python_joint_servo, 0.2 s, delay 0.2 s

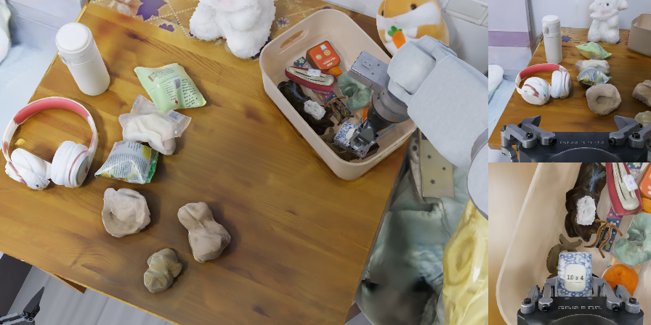R joints -148 -77 52 54 93 -23 -40, 616 -206 57, 5 15 -99, 86 -50 -3, 47. L joints 128 -72 -75 -136 -28 31 30, 302 347 188, 79 -20 -58, -24 -97 0, 102. Camera 148 -17 1156, 35 2 -94, 5 -100 0
right.servo_j([-2.590, -1.349, 0.904, 0.935, 1.630, -0.410, -0.705])
right.gripper.move(0.047)
left.servo_j([2.241, -1.262, -1.307, -2.380, -0.496, 0.546, 0.529])
left.gripper.move(0.102)

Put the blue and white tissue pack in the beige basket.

right.servo_j([-2.596, -1.339, 0.922, 0.934, 1.617, -0.415, -0.704])
right.gripper.move(0.004)
